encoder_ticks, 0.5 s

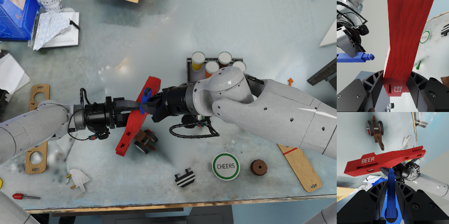R joints 51 -51 -44 -113 -39 -27 -7, 400 51 345, 21 74 -64, -74 55 38, 15. L joints -34 -52 80 -97 15 -43 60, 412 75 246, 11 -98 -13, -25 10 -96, 46. Camera 120 6 1026, 34 -2 -94, -5 -100 0
2627,1466,1551,757,1609,1738,1970,15,1658,1457,2963,945,2219,1554,2732,46

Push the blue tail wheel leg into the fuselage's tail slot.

2619,1392,1604,736,1515,1754,1920,0,1658,1457,2963,945,2219,1554,2732,0
